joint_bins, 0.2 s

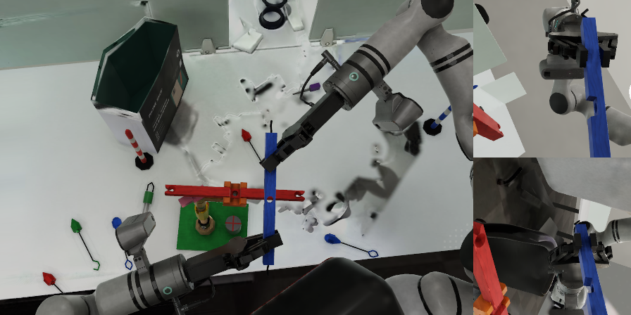R joints 31 80 -76 -70 128 105 -184, 280 -119 418, -14 96 -24, -39 17 91, 18. L joints -20 -109 103 85 55 81 202, 191 -62 367, -26 -96 10, -38 20 90, 14. Camera 124 49 1017, 30 -20 -93, -57 -82 0

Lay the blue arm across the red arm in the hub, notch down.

126 128 128 125 128 127 128 0 128 128 128 128 128 128 128 0
